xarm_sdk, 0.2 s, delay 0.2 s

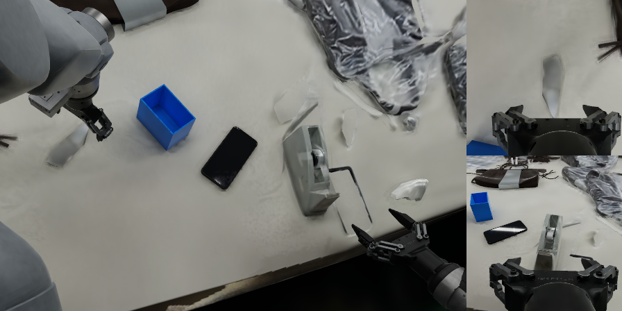R 303 -354 176, 79 19 -58, 26 -97 3, 102. L 564 224 54, 4 2 -100, 61 79 4, 101. Camera 154 201 865, 37 -34 -87, -14 -94 31
right.set_servo_cartesian([303.3, -354.0, 176.2, 177.4, -54.8, 16.9])
right.set_gripper_position(850)
left.set_servo_cartesian([563.9, 223.8, 53.7, 177.9, 1.2, 142.1])
left.set_gripper_position(846)

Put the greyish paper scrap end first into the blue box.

left.set_servo_cartesian([565.9, 231.0, 43.4, 177.4, 0.3, 142.0])
left.set_gripper_position(848)
